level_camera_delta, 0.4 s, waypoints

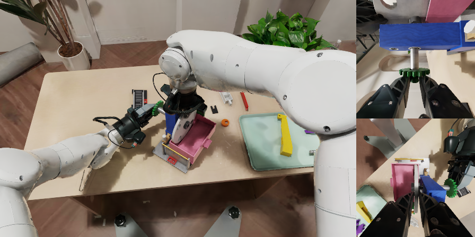R 18 616 411, 2 100 2, -83 1 55, 8. L -89 687 484, 74 0 68, 0 100 0, 16. Camera 816, 0 85 53, 100 0 0

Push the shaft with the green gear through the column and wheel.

R499500500500500500492 L500500496500500500484
